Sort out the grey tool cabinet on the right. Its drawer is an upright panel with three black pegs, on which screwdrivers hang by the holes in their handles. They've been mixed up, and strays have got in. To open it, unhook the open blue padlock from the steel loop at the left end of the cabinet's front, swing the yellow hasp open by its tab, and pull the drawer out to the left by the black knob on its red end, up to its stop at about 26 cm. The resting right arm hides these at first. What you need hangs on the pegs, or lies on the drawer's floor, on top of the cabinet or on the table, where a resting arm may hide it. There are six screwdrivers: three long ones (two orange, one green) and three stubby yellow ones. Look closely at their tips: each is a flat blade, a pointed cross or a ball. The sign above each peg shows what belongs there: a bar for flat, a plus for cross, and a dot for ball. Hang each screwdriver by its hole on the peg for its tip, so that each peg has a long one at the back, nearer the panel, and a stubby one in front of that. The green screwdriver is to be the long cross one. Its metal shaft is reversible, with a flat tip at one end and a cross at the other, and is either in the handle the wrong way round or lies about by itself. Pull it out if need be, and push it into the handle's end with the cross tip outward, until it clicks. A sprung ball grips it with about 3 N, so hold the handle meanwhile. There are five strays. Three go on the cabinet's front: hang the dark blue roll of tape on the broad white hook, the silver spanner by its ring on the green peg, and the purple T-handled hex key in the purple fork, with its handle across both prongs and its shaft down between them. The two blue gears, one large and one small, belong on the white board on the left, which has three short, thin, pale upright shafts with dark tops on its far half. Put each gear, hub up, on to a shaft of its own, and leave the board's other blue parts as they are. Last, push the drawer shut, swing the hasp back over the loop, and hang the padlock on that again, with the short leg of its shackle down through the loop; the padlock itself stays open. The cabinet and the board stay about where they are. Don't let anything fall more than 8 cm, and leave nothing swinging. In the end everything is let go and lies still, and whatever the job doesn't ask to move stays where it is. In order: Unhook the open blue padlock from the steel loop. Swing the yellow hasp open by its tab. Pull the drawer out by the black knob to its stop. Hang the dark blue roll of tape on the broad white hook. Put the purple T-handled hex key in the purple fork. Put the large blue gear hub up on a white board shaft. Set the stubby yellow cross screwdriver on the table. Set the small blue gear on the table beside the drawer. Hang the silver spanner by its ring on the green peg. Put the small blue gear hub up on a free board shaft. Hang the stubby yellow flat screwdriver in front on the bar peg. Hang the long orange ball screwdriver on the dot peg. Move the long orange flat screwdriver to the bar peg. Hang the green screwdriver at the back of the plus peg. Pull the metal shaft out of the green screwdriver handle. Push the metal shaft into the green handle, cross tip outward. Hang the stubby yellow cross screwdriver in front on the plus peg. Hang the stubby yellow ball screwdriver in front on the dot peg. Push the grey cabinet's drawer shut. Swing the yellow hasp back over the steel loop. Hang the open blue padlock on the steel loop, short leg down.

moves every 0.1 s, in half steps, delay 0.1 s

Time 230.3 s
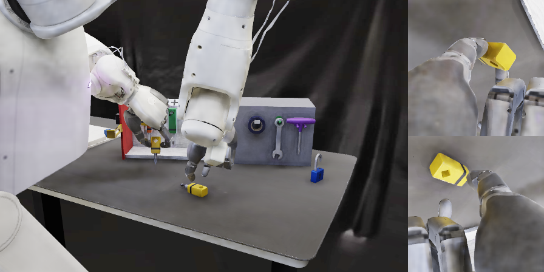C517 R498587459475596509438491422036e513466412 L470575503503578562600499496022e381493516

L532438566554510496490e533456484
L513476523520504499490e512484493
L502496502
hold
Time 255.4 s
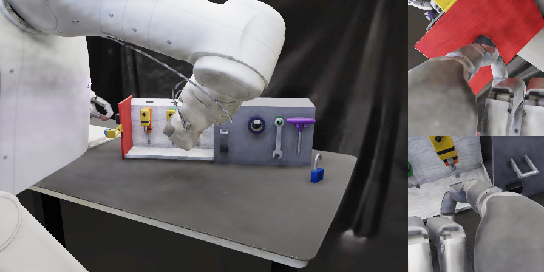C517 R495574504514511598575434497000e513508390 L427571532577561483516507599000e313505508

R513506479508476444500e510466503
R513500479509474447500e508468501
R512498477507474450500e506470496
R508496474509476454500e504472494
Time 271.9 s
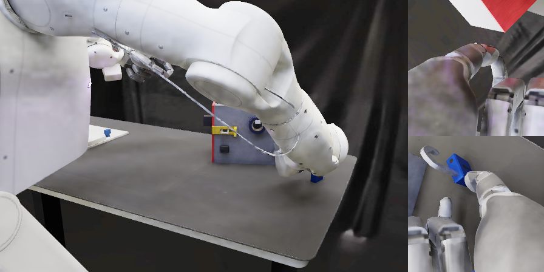C517 R566590474565541564571497429032e511512385 L474538530577561483516507599000e353488523

R500504498502504506500e498504502
hold
hold
hold
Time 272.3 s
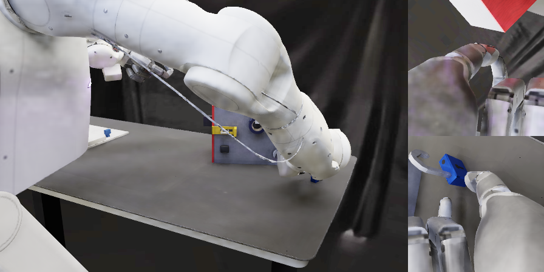C517 R566590474565542563570499428032e510514386 L474538530577561483516507599000e353488523

hold
R508504507
R513506511
R511508513500498502500
R511508513
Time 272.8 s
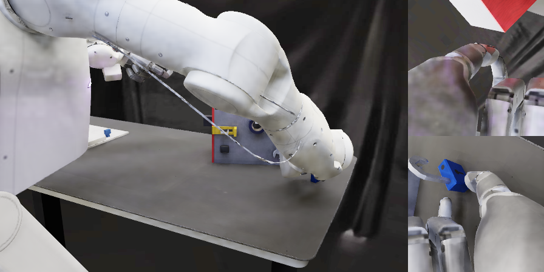C517 R569591475565542563570499428032e510516389 L474538530577561483516507599000e353488523

R513510517
R515512519
R509508513
R503504510e493516514
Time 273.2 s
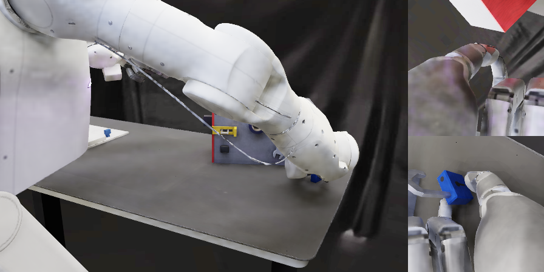C517 R572593478565543563570499428032e509519394 L474538530577561483516507599000e353488523

R503504508e493516514
R502506506
R504504504
R500502502500498500467
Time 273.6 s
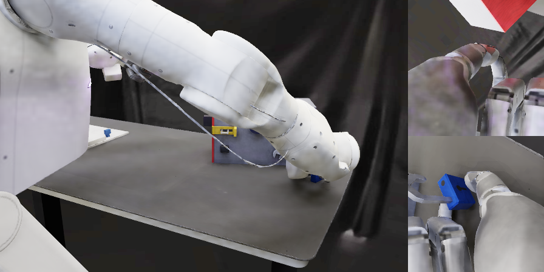C517 R573594479565543563570499428032e509521396 L474538530577561483516507599000e353488523

R498500502500498500467
R500500502500500500491
R500500502500500500491
R498500500500500500491
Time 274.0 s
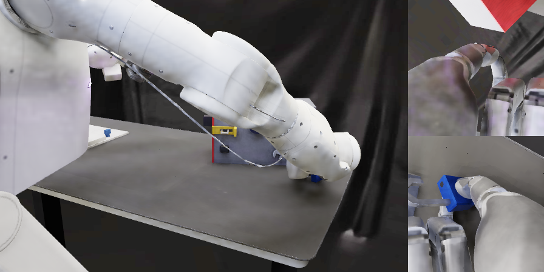C517 R573594479565543563570499429012e509521397 L474538530577561483516507599000e353488523

R500494500
R502486500
R500472500
R500462498
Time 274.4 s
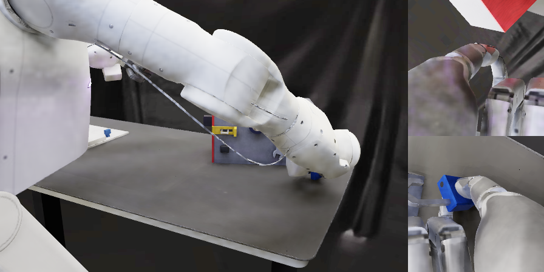C517 R572591480564543564570500429012e509519393 L474538530577561483516507599000e353488523

R490460473
R477460448
R476462438
R476462442
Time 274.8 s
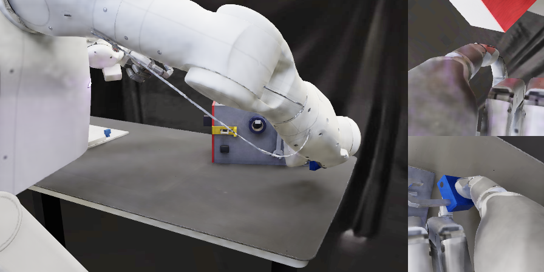C517 R568582471564543564570500429012e511511383 L474538530577561483516507599000e353488523

R488478465
R497494490
hold
hold
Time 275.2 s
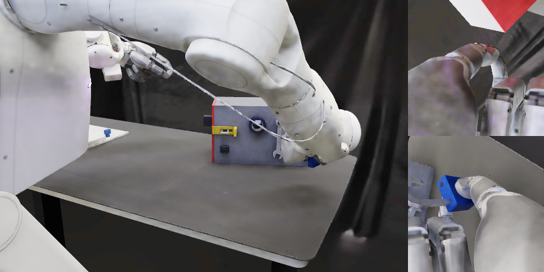C517 R566579467564543563570499429012e511504377 L474538530577561483516507599000e353488523

hold
R494502506500498500491e500502502
R477506517502492502491e502504506
R454510533504484506491e503508514
R433512550503478510491e505508522
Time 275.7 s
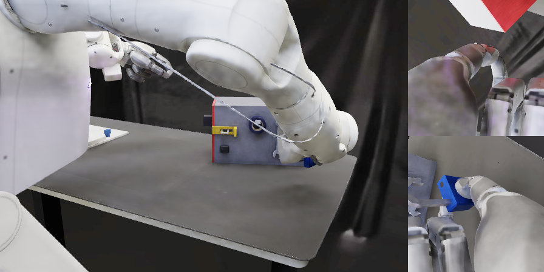C517 R561580471560543568574502433012e512505379 L474538530577561483516507599000e353488523

R416510559503472510491e506508528
R406506564503468510491e508506533
R400504564501464510491e510504539
R396500559501462508491e509500543
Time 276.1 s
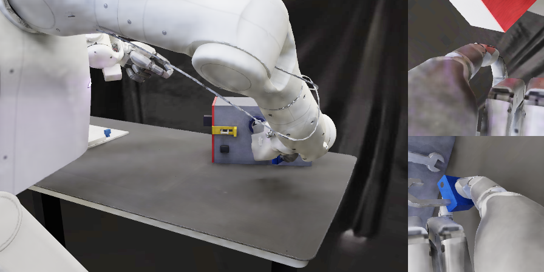C517 R542582484538546580588509453012e513506386 L474538530577561483516507599000e353488523

R398496552499462508491e509492543
R409490540496464506491e509488543
R422488531496466504491e510484539
R434490522496470502491e508482537
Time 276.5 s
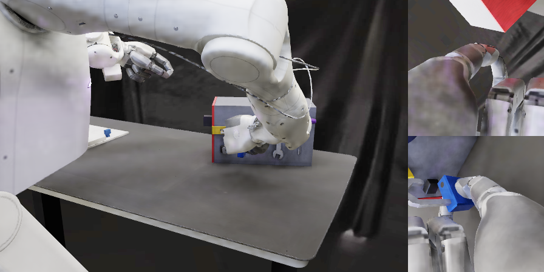C517 R522581493513549586597513478012e515504394 L474538530577561483516507599000e353488523

R451492513494476500491e506482528
R466494506496482500491e505486520
R482494503498490500491e503492512
R494498502e502496504
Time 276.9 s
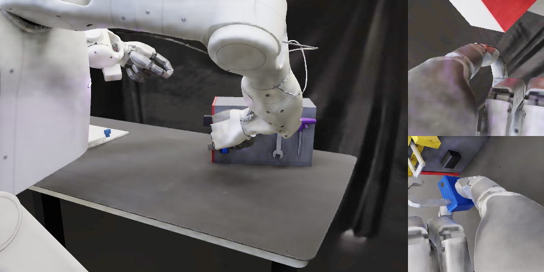C517 R514580494502552586599512491012e516501399 L474538530577561483516507599000e353488523

hold
hold
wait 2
R498498504
R500498506
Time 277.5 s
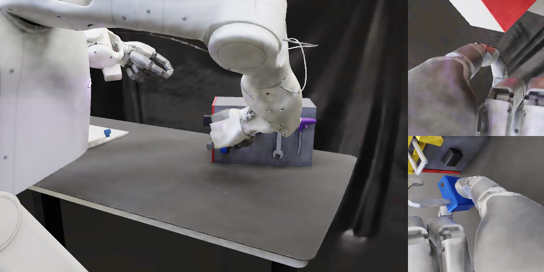C517 R514580494501552586599512491012e516501399 L474538530577561483516507599000e353488523

R500500504
R500500506
R499500508502500500491
R500500504
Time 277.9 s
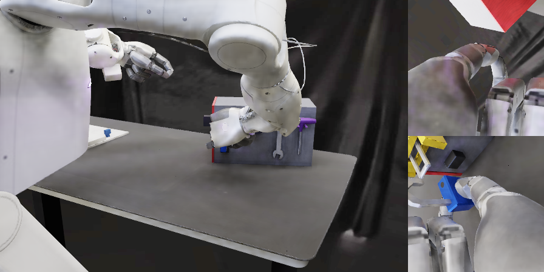C517 R514579496501551586599512491012e516501400 L474538530577561483516507599000e353488523

R502502504
R502500506
R500500506
R500502506
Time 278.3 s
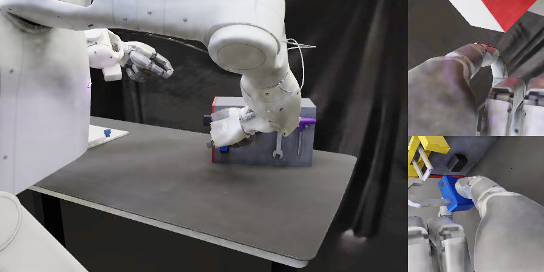C517 R514579497501551586599512491012e516502401 L474538530577561483516507599000e353488523

R500502506e498512498
R500500506e498512496
R500502504
R502502506
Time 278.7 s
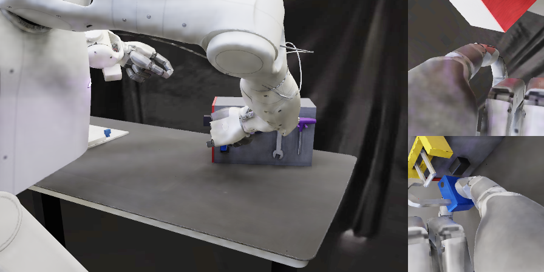C517 R514579499501551586599512491012e516503402 L474538530577561483516507599000e353488523

R502502506
R500502506
R500502506
R500500506
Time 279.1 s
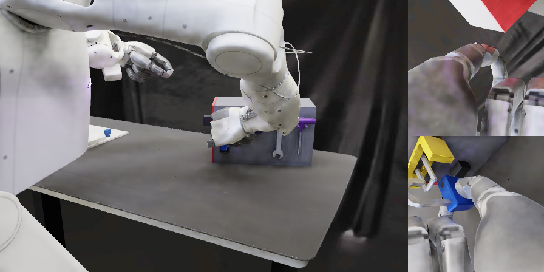C517 R514580500502551586599512491012e516504403 L474538530577561483516507599000e353488523

R499500508
R499502508
R500502506
R500504502
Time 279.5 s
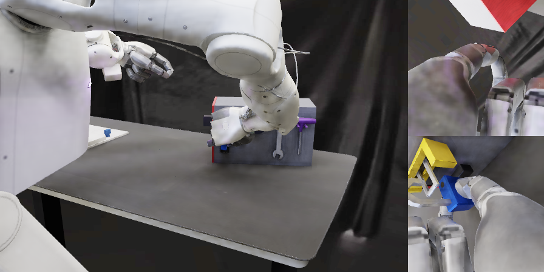C517 R514580501501551586599512491012e515504404 L474538530577561483516507599000e353488523

R500506500
R500506500
R500506500
R500508500
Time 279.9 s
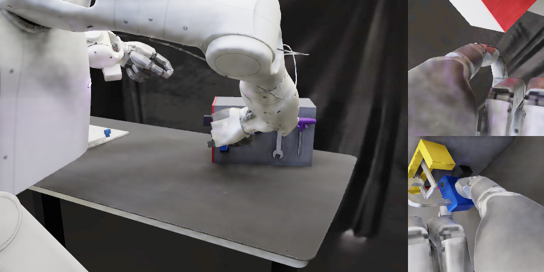C517 R514581502501551586599512491012e515505405 L474538530577561483516507599000e353488523

R498508500
R498508500502500498491
R500508500e496512496
R500508500
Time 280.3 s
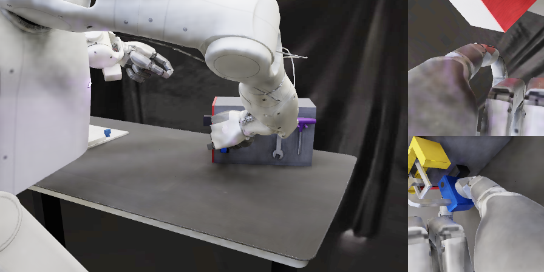C517 R514582502502550587599512491012e515506405 L474538530577561483516507599000e353488523

R500508498
R500508500
R500508500
R500506500
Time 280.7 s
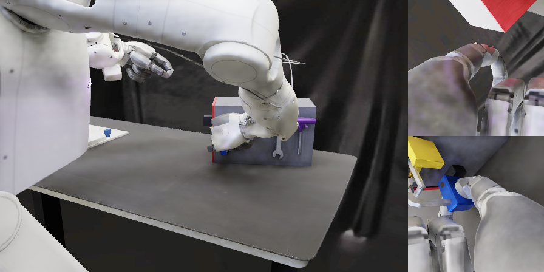C517 R514584502502550587599512491012e514508406 L474538530577561483516507599000e353488523

R500508500
R498508500
R498504498
hold
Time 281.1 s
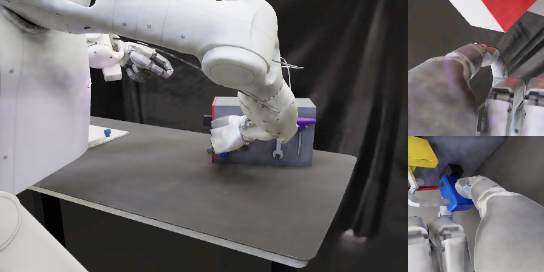C517 R514585502502550587599512491012e514509406 L474538530577561483516507599000e353488523

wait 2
R500500500502500500525
R500500500502500500525
R500502498500500500517
hold
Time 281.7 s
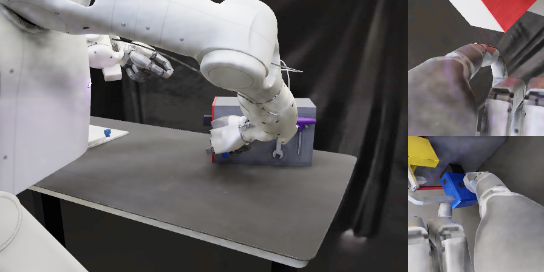C517 R514585502502550587599512491031e514510405 L474538530577561483516507599000e353488523

hold
hold
hold
R499498488
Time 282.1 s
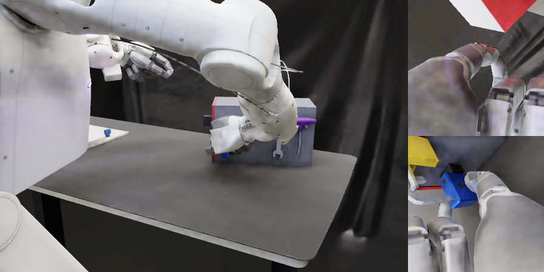C517 R514585502502549587599512491032e514509404 L474538530577561483516507599000e353488523

R497496478
R500490472
R498484468
R500482468
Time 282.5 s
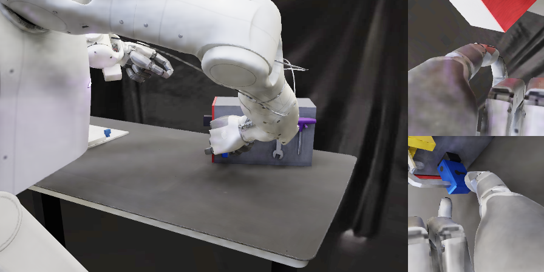C517 R513583497501549587599512492032e514508400 L474538530577561483516507599000e353488523

R500482468
R502484472
R506486476
R505488478
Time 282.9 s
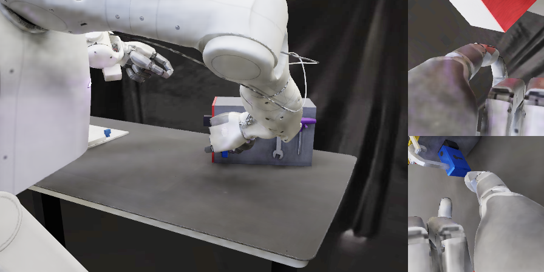C517 R514580490502549587599512491032e515504393 L474538530577561483516507599000e353488523

R503488480
R503490482
R503490482
R503492486
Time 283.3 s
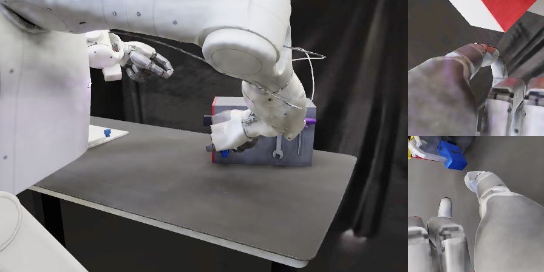C517 R514577485502549587599512491032e515502389 L474538530577561483516507599000e353488523

R503494490
R501494490
R503494488
R503494490
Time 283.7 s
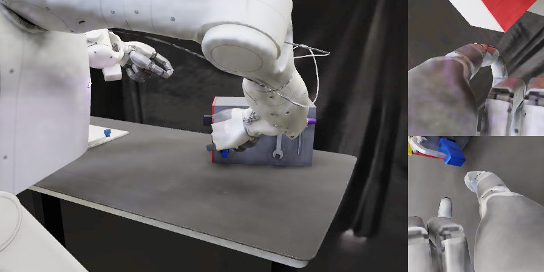C517 R515576483502549587599512491032e515500386 L474538530577561483516507599000e353488523

R501494492
R501494492
R503494492
R503496492
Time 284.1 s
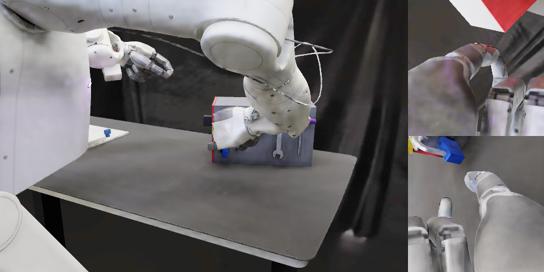C517 R515575481502549587599512491032e515500385 L474538530577561483516507599000e353488523

R500498494
R500498494
R500496494
R500496494
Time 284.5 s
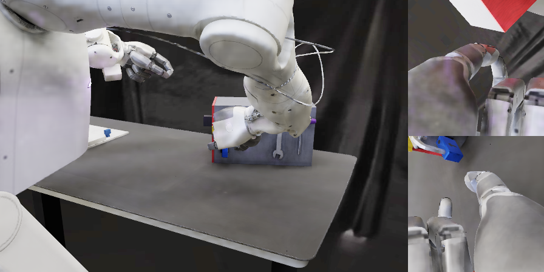C517 R515574480502549587599512491032e514499383 L474538530577561483516507599000e353488523

R502496494
R502496494
R500496494
R500496494
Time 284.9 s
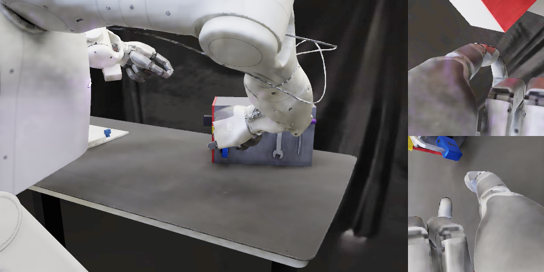C517 R516574479503549587599511491032e514498382 L474538530577561483516507599000e353488523

R502496494
R502498496
hold
hold
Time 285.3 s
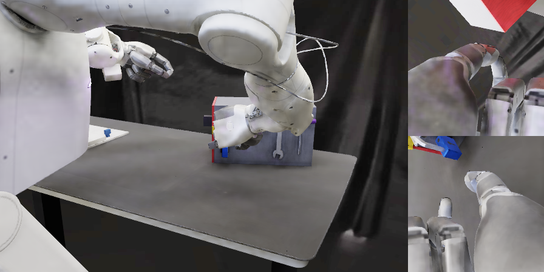C517 R516573478503550587599511490032e514498381 L474538530577561483516507599000e353488523

hold
hold
R500500500500500500500 L500500500500500500536
L500500500500500500536
L500500500500500500520
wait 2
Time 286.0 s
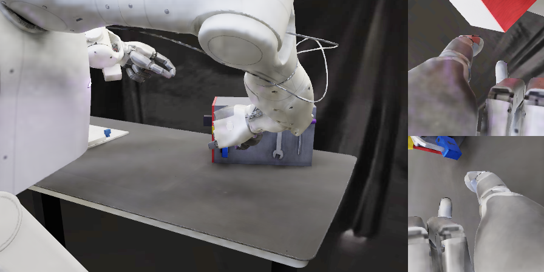C517 R516573478503549587599511490032e514498381 L474538530577561483516507599032e353488523

hold
hold
hold
hold
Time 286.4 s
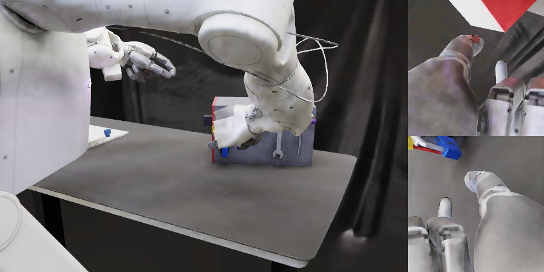C517 R516573478503550587599511490032e514498381 L474538530577561483516507599032e353488523

hold
hold
hold
hold
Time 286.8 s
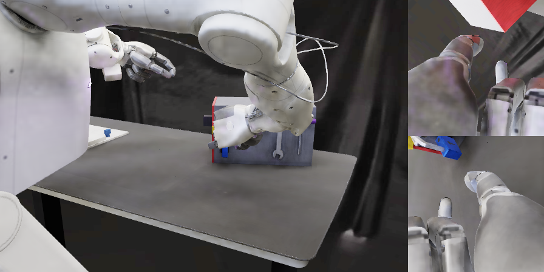C517 R516573478503550587599511490032e514498381 L474538530577561483516507599032e353488523

hold
hold
hold
hold
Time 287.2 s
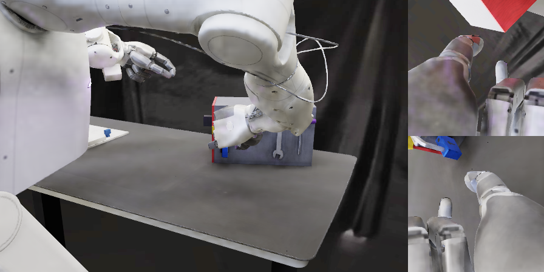C517 R516573478503550587599511490032e514498381 L474538530577561483516507599033e353488523

done
